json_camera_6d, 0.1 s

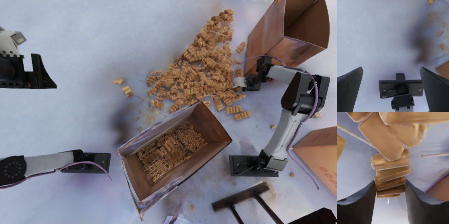R 543 -161 894, 2 17 98, -3 -98 17, 41. L -444 -98 468, 3 -18 98, 100 4 -3, 87. Camera 830, -1 -28 -96
{"right": {"position": [0.543, -0.161, 0.894], "rotation": [-0.999, 0.032, 0.013, -0.029, -0.984, 0.175], "gripper": 0.041}, "left": {"position": [-0.444, -0.098, 0.468], "rotation": [0.034, -0.982, -0.184, 0.999, 0.040, -0.026], "gripper": 0.087}}

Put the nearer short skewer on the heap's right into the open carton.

{"right": {"position": [0.545, -0.162, 0.890], "rotation": [-0.999, 0.030, 0.014, -0.027, -0.984, 0.175], "gripper": 0.036}, "left": {"position": [-0.444, -0.098, 0.468], "rotation": [0.034, -0.982, -0.185, 0.999, 0.040, -0.025], "gripper": 0.087}}
